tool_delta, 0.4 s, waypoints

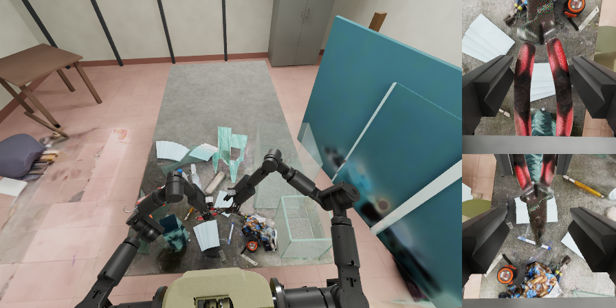R -41 925 460, -52 85 -7, -13 0 99, 55. L -120 955 445, 31 95 4, 13 0 -99, 54. Camera 1268, -2 76 65, 100 2 0

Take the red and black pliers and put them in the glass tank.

R501500540500499500502 L500500500499501502459
